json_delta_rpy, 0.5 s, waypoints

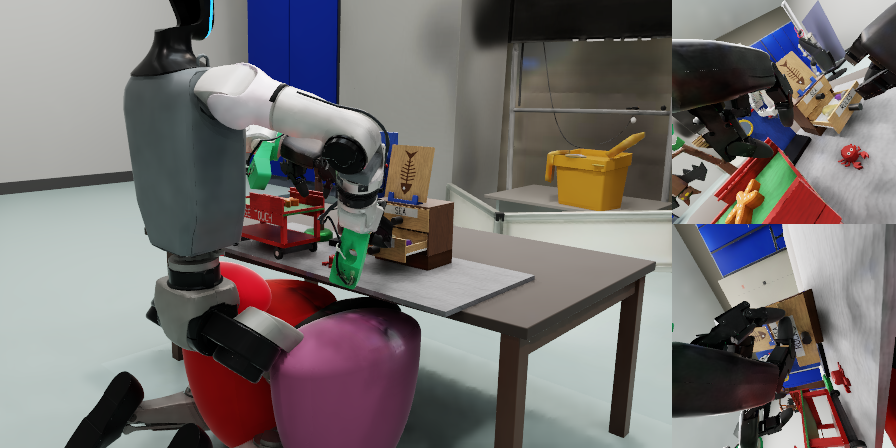R 318 -159 82, 91 -21 -36, 10 95 -30, 0, tips 7 84 126, 5 93 121, -42 41 60. L 316 49 148, 46 12 -88, -29 96 -2, 38, tips 3 -62 131, -1 -109 127, -42 -40 59. Camera -521 -933 352, 66 72 -20, 74 -67 0

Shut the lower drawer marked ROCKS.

{"right": {"position": {"x": 21.9, "y": 4.3, "z": -9.1}, "rotation": {"roll": -1.0, "pitch": -1.1, "yaw": 1.0}, "thumb": {"thumb_x": 0.0, "thumb_y": 0.1, "thumb_z": -0.1}, "index": {"index_x": 0.0, "index_y": 0.1, "index_z": 0.0}}, "left": {"position": {"x": -22.6, "y": 70.3, "z": 10.8}, "rotation": {"roll": -2.7, "pitch": 6.9, "yaw": 6.0}, "grip": 0.47, "thumb": {"thumb_x": 0.2, "thumb_y": -0.6, "thumb_z": -0.1}}}
